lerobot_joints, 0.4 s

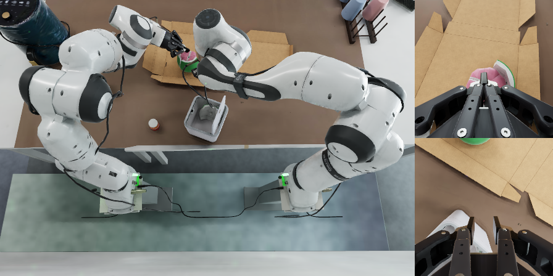R joints 33 -2 16 -116 -4 116 27, 364 2 197, 5 -2 -100, 41 -91 4, 29. L joints -24 10 3 -123 -64 131 113, 544 103 109, 5 -71 -71, -100 -7 0, 0. Camera -156 16 1131, 27 0 -96, -1 -100 0
{"right_j1.pos": 32.7, "right_j2.pos": -2.3, "right_j3.pos": 16.4, "right_j4.pos": -116.3, "right_j5.pos": -3.8, "right_j6.pos": 115.6, "right_j7.pos": 27.3, "right_grip.pos": 33, "left_j1.pos": -23.9, "left_j2.pos": 9.8, "left_j3.pos": 3.2, "left_j4.pos": -122.6, "left_j5.pos": -63.6, "left_j6.pos": 131.4, "left_j7.pos": 113.0, "left_grip.pos": 0}

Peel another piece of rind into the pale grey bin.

{"right_j1.pos": 32.1, "right_j2.pos": 6.3, "right_j3.pos": 15.6, "right_j4.pos": -105.0, "right_j5.pos": -2.6, "right_j6.pos": 111.6, "right_j7.pos": 46.7, "right_grip.pos": 34, "left_j1.pos": -23.9, "left_j2.pos": 9.8, "left_j3.pos": 3.2, "left_j4.pos": -122.6, "left_j5.pos": -63.6, "left_j6.pos": 131.4, "left_j7.pos": 113.0, "left_grip.pos": 0}
